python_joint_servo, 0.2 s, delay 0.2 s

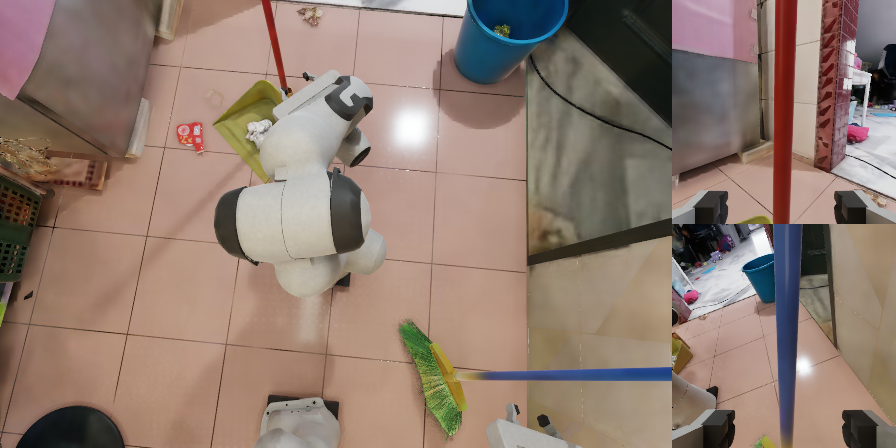R joints 57 -36 -42 -144 30 128 -22, 405 -65 424, 0 76 -65, 93 -25 -28, 60. L joints 74 -22 25 -168 138 119 -108, -134 662 283, -66 73 -16, 74 67 1, 60. Camera 26 101 1216, -2 21 -98, 100 9 0
right.servo_j([0.998, -0.630, -0.736, -2.510, 0.525, 2.242, -0.385])
right.gripper.move(0.060)
left.servo_j([1.286, -0.377, 0.431, -2.927, 2.408, 2.081, -1.879])
left.gripper.move(0.060)

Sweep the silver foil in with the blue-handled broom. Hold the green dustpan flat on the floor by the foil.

right.servo_j([0.999, -0.628, -0.734, -2.510, 0.524, 2.241, -0.382])
left.servo_j([1.286, -0.373, 0.432, -2.923, 2.406, 2.080, -1.879])
